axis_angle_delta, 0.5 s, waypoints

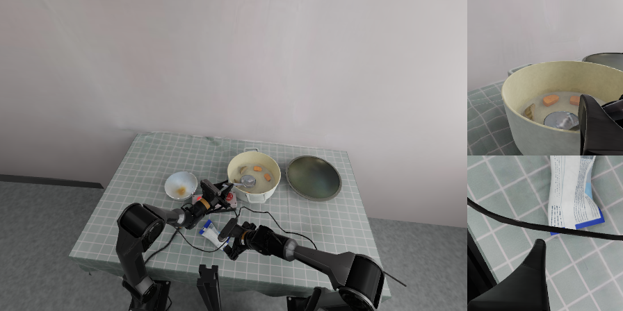R 179 0 101, 27 42 -87, 85 -52 1, 80. L 378 42 160, 80 -60 -4, -60 -80 -5, 19. Camera -123 -6 928, 65 4 -76, 10 -99 3

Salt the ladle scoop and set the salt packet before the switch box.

right position: 0.0 0.0 0.0; gripper: 8.0
left position: -0.4 -0.2 0.1; rotation: -0.84 -0.09 -0.53 4.2; gripper: 3.1
